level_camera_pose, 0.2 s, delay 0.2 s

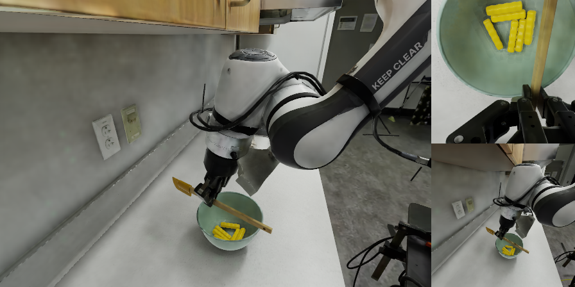R -17 355 395, -21 97 15, -57 0 -82, 7. Camera 484, 0 45 89, 100 1 0
R496589349479597515443500418007

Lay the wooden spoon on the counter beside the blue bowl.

R490589340478596515443500418000
